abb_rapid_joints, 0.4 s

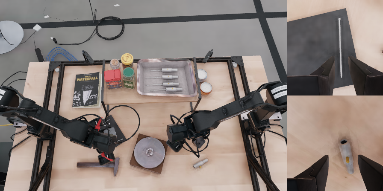R joints 11 100 58 -40 12 -125, -22 -136 44, 19 16 -97, -71 71 -2, 35. L joints -19 88 43 -32 -12 -37, -58 181 44, 13 -29 -95, -94 -34 -2, 16. Camera -296 31 1046, 42 -1 -91, -3 -100 0
T_ROB_R: MoveAbsJ [11.2,100.2,58.4,-40.5,12.4,-125.0], vmax, fine, tool0;
T_ROB_R: g_MoveTo 35.5;
T_ROB_L: MoveAbsJ [-18.5,88.0,43.2,-31.8,-11.8,-36.9], vmax, fine, tool0;
T_ROB_L: g_MoveTo 16.5;

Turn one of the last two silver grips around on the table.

T_ROB_R: MoveAbsJ [10.2,102.4,59.2,-38.7,12.3,-126.5], vmax, fine, tool0;
T_ROB_R: g_MoveTo 36.0;
T_ROB_L: g_MoveTo 16.8;
